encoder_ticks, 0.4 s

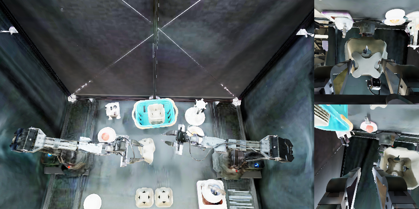R joints -12 -22 45 1 -6 -10, 76 -51 257, 18 94 -30, -98 14 -15, 23. L joints 0 -21 52 -3 -18 -1, -2 55 243, 0 -98 -22, 100 1 -5, 55. Camera -223 -3 1254, 44 -1 -90, 2 -100 2
1916,1797,2564,2059,1975,1939,23,2044,1809,2635,2019,1844,2035,55

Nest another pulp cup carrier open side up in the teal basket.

2028,1928,2624,2033,1600,2064,22,2039,1867,2714,2023,1559,2053,21
